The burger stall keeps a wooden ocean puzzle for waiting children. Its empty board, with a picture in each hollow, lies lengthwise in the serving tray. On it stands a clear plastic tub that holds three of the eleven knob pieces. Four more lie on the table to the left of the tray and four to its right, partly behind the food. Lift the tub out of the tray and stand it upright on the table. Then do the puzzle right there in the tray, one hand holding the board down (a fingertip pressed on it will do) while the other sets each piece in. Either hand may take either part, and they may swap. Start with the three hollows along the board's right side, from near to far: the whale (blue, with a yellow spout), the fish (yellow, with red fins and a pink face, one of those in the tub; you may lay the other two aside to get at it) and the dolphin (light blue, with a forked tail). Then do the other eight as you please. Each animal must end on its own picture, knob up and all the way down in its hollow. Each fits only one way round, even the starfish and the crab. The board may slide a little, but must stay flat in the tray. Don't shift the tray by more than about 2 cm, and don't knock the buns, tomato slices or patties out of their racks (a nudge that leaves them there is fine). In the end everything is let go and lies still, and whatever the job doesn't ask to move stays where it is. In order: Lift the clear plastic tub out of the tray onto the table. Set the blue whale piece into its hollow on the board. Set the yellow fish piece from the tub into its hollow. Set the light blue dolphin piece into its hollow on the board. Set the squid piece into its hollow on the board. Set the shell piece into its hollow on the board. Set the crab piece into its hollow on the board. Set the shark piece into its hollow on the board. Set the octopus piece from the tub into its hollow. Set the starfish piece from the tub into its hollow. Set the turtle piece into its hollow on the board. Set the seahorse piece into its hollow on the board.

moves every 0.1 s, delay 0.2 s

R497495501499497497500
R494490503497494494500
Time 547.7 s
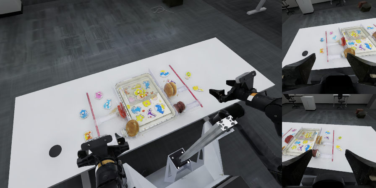C555 R590628348457554573586500551100 L465633288466559573593511534099

R487481508495488488495
R481475512494483484495
R470472520493478480493
R460472526492474476495
R450480530492471475493
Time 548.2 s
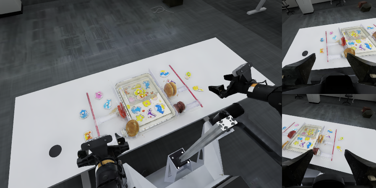C555 R586622351455563563578494562095 L465633288466559573593511534099

R442487532493470475495
R438500531494472476493
R436508529495472476495
R435518524496473478493
R434525521497474479494
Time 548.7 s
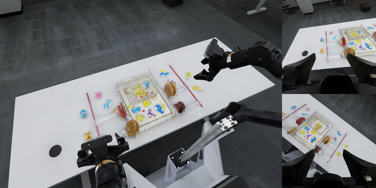C555 R561616363460585534540482590083 L465633288466559573593511534099

R435533515497475480492
R436539511497475481495
R439545505498476483492
R442550502498476483494
R446555497498477484491
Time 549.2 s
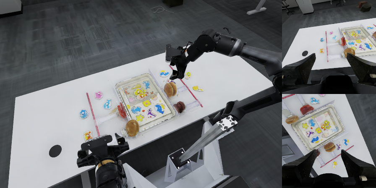C555 R536628368474595518505483598073 L465633288466559573593511534099

R448558494498477485493
R455559491499479487490
R461557490499481489493
R470550491500485491490
R477543493500488493493
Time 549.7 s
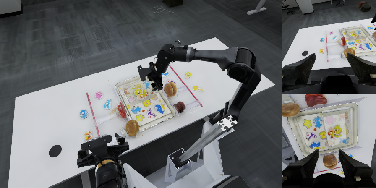C555 R516652365491599507472491596058 L465633288466559573593511534099

R485531496501492496491
R490522499501494498494
R494512502502496499500
R496506503502497500500
R497503503
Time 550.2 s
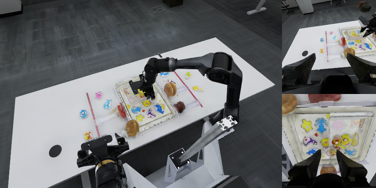C555 R509667361499600504459496591045 L465633288466559573593511534099

R498501503
R498501502
R499502502
R499502502
R499501501
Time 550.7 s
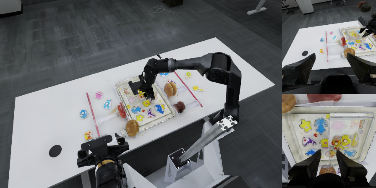C555 R508667362498600505458495591045 L465633288466559573593511534099

hold
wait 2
R496509499
R492517498
R493525498
R496529498
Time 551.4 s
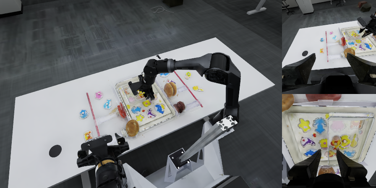C555 R508669362498600506457494590045 L465633288466559573593511534099

R499525499
R502520499
R503512499
R503506499
R504504498499501499460
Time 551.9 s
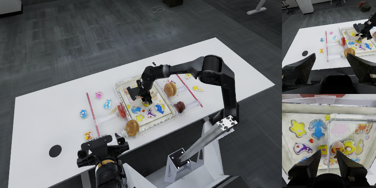C555 R505678361497600506456493590045 L465633288466559573593511534099

R504503498499501499460
R503502499499501499469
R502501499499501499489
hold
hold
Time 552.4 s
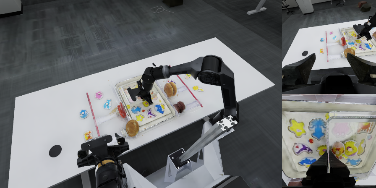C555 R506679361498600506456494590001 L465633288466559573593511534099

hold
R501497500
R501493500
R501485500
R500477501
R499463501
R496451502501500503499
R494443503502500505499
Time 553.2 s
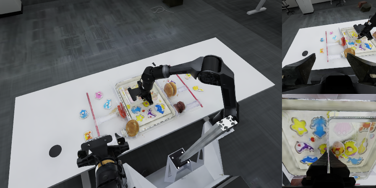C555 R507678361501600505457496590002 L465633288466559573593511534099

R495442503502500506499
R496452503502500506499
R497461503503500506499
R498474503502500505499
R497481503502500505499
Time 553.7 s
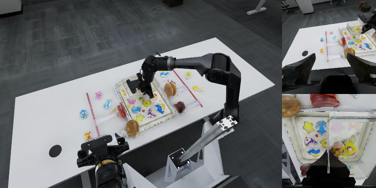C555 R507662361499600505457495590002 L465633288466559573593511534099

R497485503501500504499
R497486503501500504499
R497487503501500504499
R497487503502500504499
R497489502501500503499
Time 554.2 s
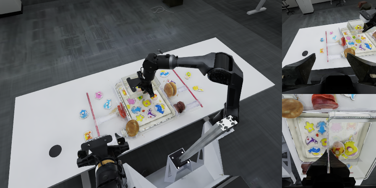C555 R507659361498600506457494590002 L465633288466559573593511534099

R497493502
R498496501
hold
hold
hold
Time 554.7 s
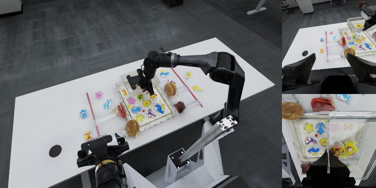C555 R506656362495600507457491590002 L465633288466559573593511534099

hold
R501495500501500501499
R503491501501501502499
R512487505501505502499
R522486509500508502499
R536490514498514500499 L503493505497504500500
R546494518498518499499 L505485509495507501500
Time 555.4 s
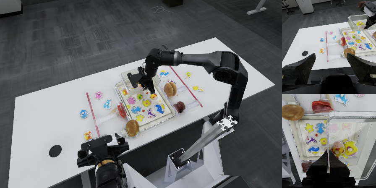C555 R507652362492599508459489591002 L465633288466559573593511534099

R555499521497522497499 L508474521491514502493
R561503523496525496499 L512467530488519502493
R564506525496526497499 L513463546486525502490
R567508525497527498499 L513461558486529501493
R566510524498527499499 L511468568486530501490
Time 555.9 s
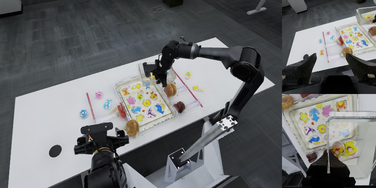C555 R527648370496600507485493599002 L467624295474567570597517519092

R564511525499527499499 L510475574487530500493
R563513526499526500499 L509487578489529500489
R563515526499526499499 L508494581491528499492
R563516526500526499499 L509505581493528498489
R563517526500526499499 L510512581494527498493
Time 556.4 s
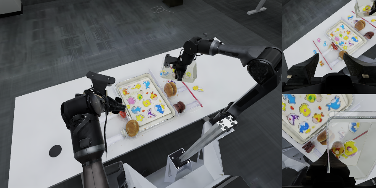C555 R555651381500600504523496597002 L469614323499581559596518477075

R563518526500526499499 L511524579495526497489
R564520526500525499499 L512530577496525497492
R564522525500525498499 L513539574497524496488
R565524525500524498499 L514545571498523496491
R565528524500524497499 L516552565499521495487
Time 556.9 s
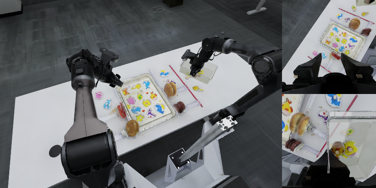C555 R580656392501600503558497581002 L470624356521587545581510443058

R565531524499524497499 L517556560500521495491
R560533522499522497499 L519562553500520494485
R556534521499521497499 L520566549501519494489
R547534519500517497499 L520567540501517494482
R540535517501514498499 L520566534501515495487
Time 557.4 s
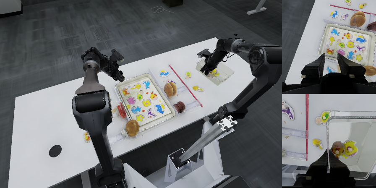C555 R605665401503600502582496556002 L474649381537587532562503421036

R526535512501509498499 L518556525502512495483
R515535507501505498499 L516547519502510496489
R506530503 L513532512502506497485
R503527499 L510521509502504497490
R502519497 L508509506502502498500
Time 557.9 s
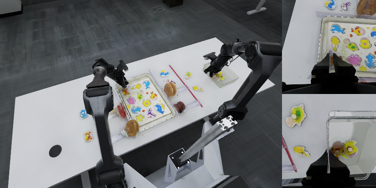C555 R617676407505600503591494542002 L479676392547585524547499412006

R502514497 L507502505
R502510496 L506498503
R502509496 L506497503
R502509495 L506497503
R502509495 L506497502
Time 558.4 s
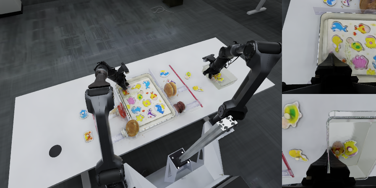C555 R617680408506600503591493541002 L480680393548584523545499411000

R501508496 L505498502
R501505498 L504499501
R500504498
R500504498
R500504498
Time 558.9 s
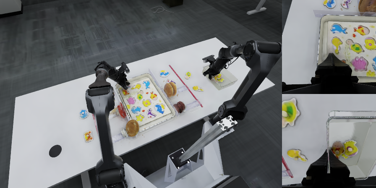C555 R618681407506600503591493541002 L481679393549584524544500410000

R500503498
R500503498
R500503498
R500502499
R500502498
R500502499
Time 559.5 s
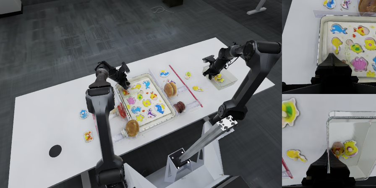C555 R618681407507600503591493541002 L482679393550583524544500410000

R500502499
R500502498
R500502498
R500502499
R500502498
R500502498
R500502498
R500502499499499500531
R500502499499499500531
R499500499499499500521
R499495502
R500494502
R500494502
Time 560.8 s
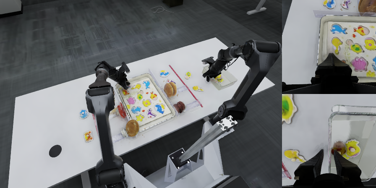C555 R618684406507600501591494542030 L482679393550583524544500410000

R500494502
R500486502
R500478502
R498462502
R495449501
R470450506499496502500
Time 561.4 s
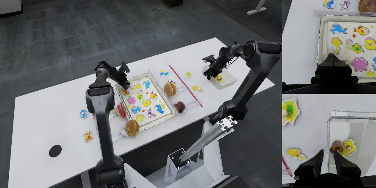C555 R618679407507600502590493542030 L482679393550583524544500410000

R445457510498492502500
R423476513497489503500
R414491514497489503500
R412506515496489504500
R412515516496489503500
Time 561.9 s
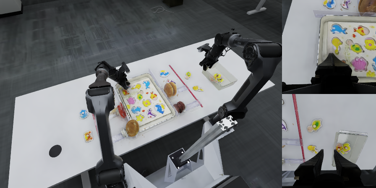C555 R602662412507600503585493552030 L482679393550583524544500410000

R413521515496489503500
R414523514496489503500
R418525513496489503500
R423526512497490503500
R436525509497492502500
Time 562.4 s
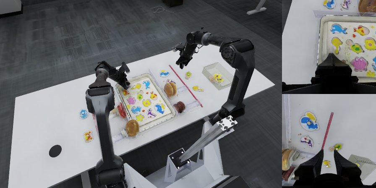C555 R567667420503600502573497568030 L482679393550583524544500410000

R447523507497494502500
R463519503497496501500
R475515501497498501500
R487510499
R492506497
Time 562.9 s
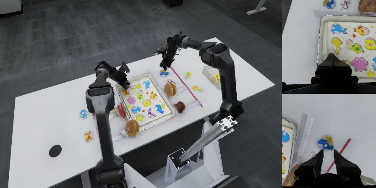C555 R544676424501600500564499577030 L482679393550583524544500410000

R495504496
R496504496
R496504496
R496504496
R497503497
R498502498
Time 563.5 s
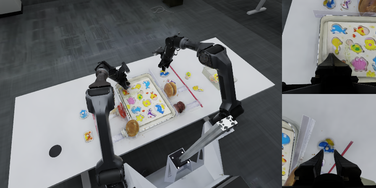C555 R542677425501600499564500577030 L482679393550583524544500410000

hold
hold
hold
hold
hold
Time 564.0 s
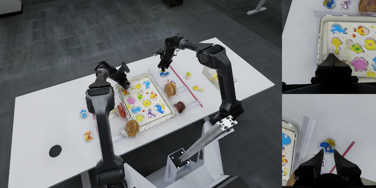C555 R542678424501600498565501576030 L482679394549583524544500410000

R501507497 L501504500
R502515494 L502507501
R502522494500500501500 L504511501
R501525496 L506514501
R500520500 L506515499
R499517501 L505515498
R500510501 L504513497
R500505501 L502510497
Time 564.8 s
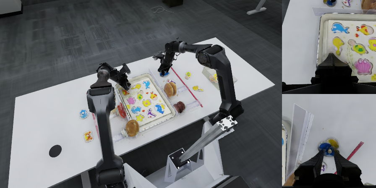C555 R542685422501600497565502576030 L483683394549584525545500410000

R500504500 L502507498
R500504500 L502505498
R501504500 L501504498
R501504500 L502504497
R501504500 L502504497
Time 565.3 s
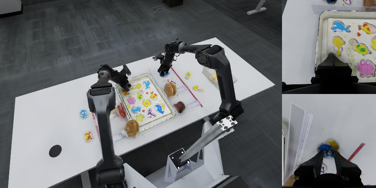C555 R542686422500600497565502576030 L483685394549583525545501411000

R500504500 L502504497
R500503500 L501504497
R501503500 L501504498
R501503499 L501504498
R501503499 L501503498
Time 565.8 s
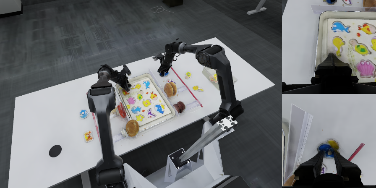C555 R542686422499600498565502576030 L483685394549583525545501411000

R501503499 L500503498
R501503499 L501503498
R501503499 L500503498
R501502499 L500503498
R501503499 L501502498
R501503499 L500502499
R501503499 L500502499
R500503499 L500502499
R500503499 L500502499
R501502499 L500502499
R501503499 L500502499
R501503499 L500502499
R501503499
R501502499
R501502499
R501503499
R501503499499500499469
R501503499499500499469
R501503499499500499483
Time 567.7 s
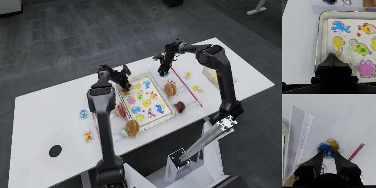C555 R542686422499600499565502576024 L483685394549583526545501411000

R502503498498500499490
R502503498498500499490
R502503498498500499490
R502495498
R502486499
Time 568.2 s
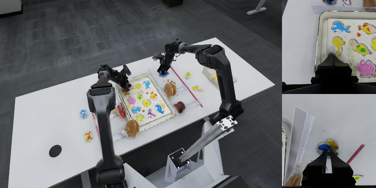C555 R541686422499600499565502576010 L483685394549583526545501411000

R501467499
R501448498
R497427490504507503490
R493409482510513506490
R489417462509525506490
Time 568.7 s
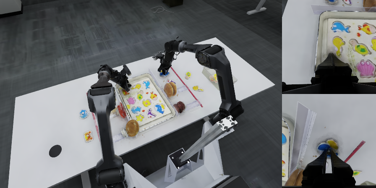C555 R542682420502600494565504576010 L483685394549583526545501411000

R486433442505532505490
R485454428501538504490
R486466424499541503490 L500502500
R486474423499543503490 L500502500
R487478424499544503490 L500503500
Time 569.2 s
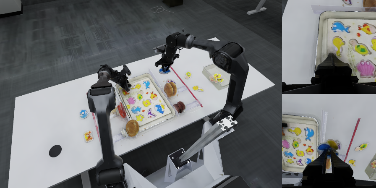C555 R537659400497600499588503548010 L483685394549583526545501411000

R487485423498544502490 L500503500
R487490424498544502490 L500503500
R488504427496542498490 L500502500
R489517431495540494490 L500502500
R493533451496529491490 L500502500
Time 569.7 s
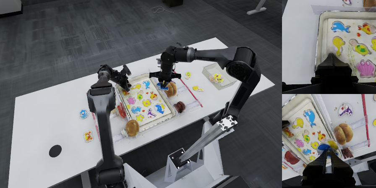C555 R531657368498600495600501491010 L483685394549583526545501411000

R497547468496520489490 L500502500
R498547485498511494490 L500503500
R496541494500506499490 L500503500
R494527499501503503490 L500502500
R494517500501502504490 L500502500
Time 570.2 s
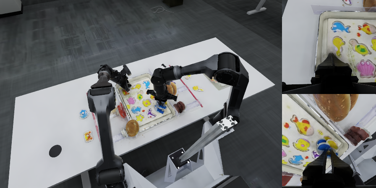C555 R531678351512599489591484461010 L483685394549583526545501411000

R494505500501501504490 L500502500
R494497500501501504490 L500503500
R494493500501501503490 L500502500
R495493500501501503490 L500503500
R495493500501501503490 L500502500
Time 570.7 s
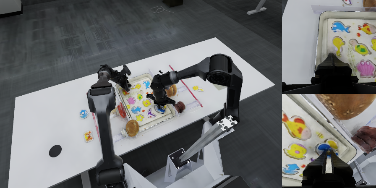C555 R531683351512599489591485460010 L483685394549583526545501411000

R495493500501502503490 L500502500
R495493501501501503490 L500503500
R496494501 L500503500
R497494500 L500502500
R498496500 L500502500
R499497500 L500502500
L500502500
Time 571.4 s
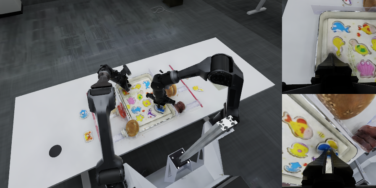C555 R530682351510599490590487459010 L483685394549583526545501411000

L500503500
L500502500
L500502500
R501503499500499501490 L500503500
R501506497500498503490 L500503500
R501507497500498502490 L500503500
R501508498 L500502500
R502505499 L500502500
